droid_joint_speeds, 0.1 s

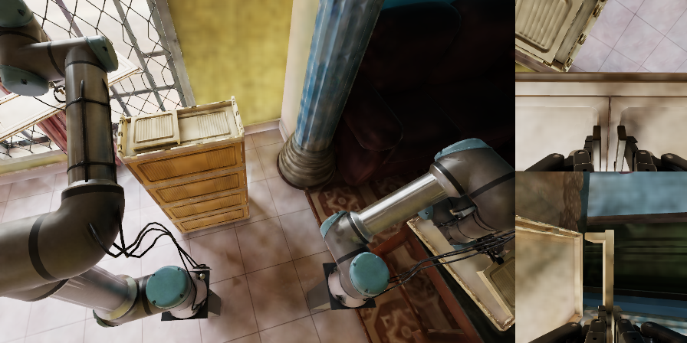R joints 17 -39 110 -172 -166 -193, 49 -882 636, -91 -33 -24, -22 -10 97, 9. L joints 102 -86 71 -102 -75 -27, 561 623 1114, 36 34 -87, -68 73 1, 37. Camera -124 43 1628, 54 -3 -84, -6 -100 0

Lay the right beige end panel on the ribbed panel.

[0.42, -0.27, 0.44, -0.17, -0.02, -0.01, 1.00, 0.00, 0.00, 0.00, 0.00, 0.00, 0.00, 1.00]
